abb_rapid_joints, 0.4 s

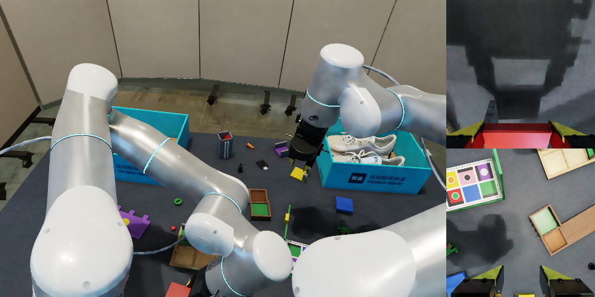R joints -121 78 -5 110 -64 27 -36, 717 -213 251, 3 5 -100, 44 89 6, 37. L joints 106 23 10 132 97 -9 -99, 363 99 55, 9 48 -87, -98 22 2, 60. Camera 15 -3 911, 75 3 -66, 7 -100 4
T_ROB_R: MoveAbsJ [-120.8,77.9,-5.1,110.4,-64.1,26.5,-36.4], vmax, fine, tool0;
T_ROB_R: g_MoveTo 36.5;
T_ROB_L: MoveAbsJ [106.3,23.0,9.9,131.9,96.8,-9.1,-98.9], vmax, fine, tool0;
T_ROB_L: g_MoveTo 60.0;

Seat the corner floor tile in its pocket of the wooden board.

T_ROB_R: MoveAbsJ [-109.3,81.3,-3.5,117.5,-67.9,33.3,-57.4], vmax, fine, tool0;
T_ROB_R: g_MoveTo 22.1;
T_ROB_L: MoveAbsJ [101.3,48.7,9.3,136.2,96.3,0.8,-74.0], vmax, fine, tool0;
T_ROB_L: g_MoveTo 49.7;
